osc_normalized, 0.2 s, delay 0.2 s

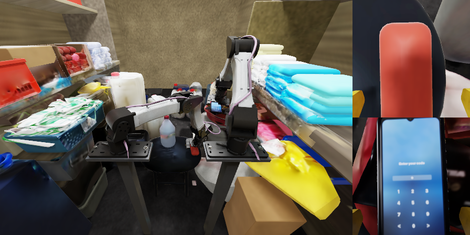R 501 -282 697, 49 -10 -87, -24 -97 -3, 94. L 354 -131 439, 42 2 -91, 5 -100 0, 94. Camera -320 2 1114, 85 1 -53, 1 -100 0

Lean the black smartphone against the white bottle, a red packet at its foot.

[0.014, -0.003, -0.024, 0.000, 0.000, 0.000, -1.00, 0.013, 0.003, -0.029, 0.000, 0.000, 0.000, -1.00]
